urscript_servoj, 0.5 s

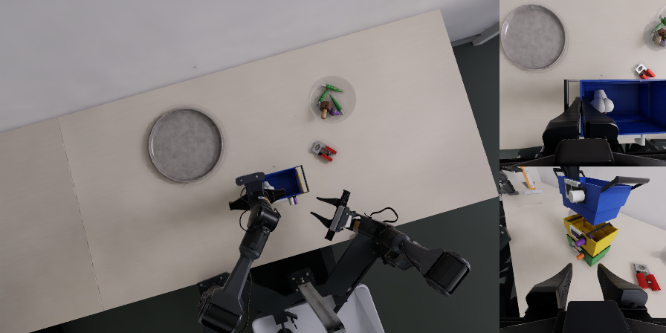R joints 28 81 -5 -22 -42 8, 200 -99 112, 54 68 -50, 79 -62 0, 45. L joints -42 99 -80 11 65 -43, 309 86 201, 30 1 -95, -3 -100 -2, 3. Camera 339 94 1481, 4 -1 -100, -28 -96 0
servoj([0.4934, 1.4154, -0.0842, -0.3866, -0.7365, 0.1426]) # right
rq_move(140) # right
servoj([-0.7411, 1.7198, -1.3902, 0.1992, 1.1265, -0.7548]) # left
rq_move(248) # left

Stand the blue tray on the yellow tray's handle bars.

rq_move(139) # right
servoj([-0.7917, 1.7184, -1.3869, 0.2210, 1.1061, -0.8653]) # left
rq_move(255) # left
